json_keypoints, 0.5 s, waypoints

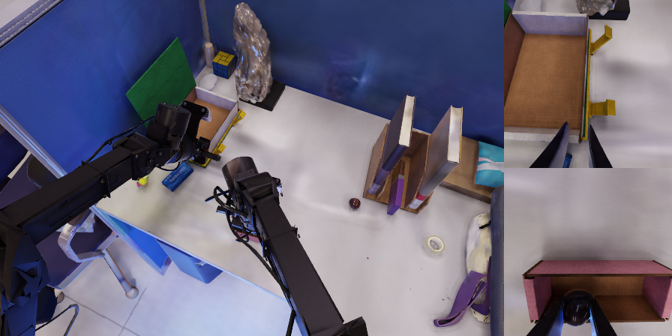R 424 -22 40, 15 -2 -99, -6 -100 1, 24. L 586 163 88, 68 -12 -72, -17 -99 0, 21. Camera 166 -77 747, 50 13 -86, 24 -97 0
{"right": {"points": [406.0, -19.3, 159.0, 425.7, 0.1, 40.1, 423.0, -43.8, 40.7]}, "left": {"points": [505.0, 177.1, 175.1, 582.9, 142.4, 88.3, 589.9, 183.0, 88.1]}}

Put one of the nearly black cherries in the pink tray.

{"right": {"points": [406.8, -19.0, 144.6, 428.8, 0.7, 26.3, 426.2, -41.7, 26.4]}, "left": {"points": [504.9, 177.2, 174.8, 582.9, 141.9, 88.0, 590.0, 183.6, 87.8]}}
